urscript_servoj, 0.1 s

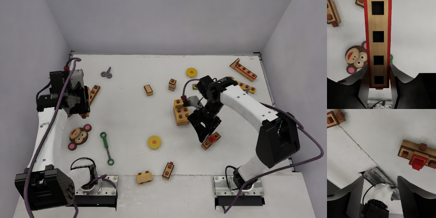R joints 26 92 71 -73 -21 -16, 175 -161 138, -24 28 -93, 67 -64 -37, 57. L joints 9 65 61 -50 4 5, 269 340 195, 56 2 -83, 9 -99 3, 32. Camera -167 21 965, 49 -1 -87, 0 -100 1
servoj([0.4567, 1.6058, 1.2309, -1.2738, -0.3636, -0.2713]) # right
rq_move(97) # right
servoj([0.1534, 1.1411, 1.0720, -0.8780, 0.0743, 0.0933]) # left
rq_move(168) # left

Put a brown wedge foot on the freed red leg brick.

servoj([0.4232, 1.6349, 1.2766, -1.3189, -0.4544, -0.1449]) # right
rq_move(96) # right
servoj([0.1013, 1.1481, 0.9922, -0.6822, 0.1503, 0.1542]) # left
rq_move(255) # left
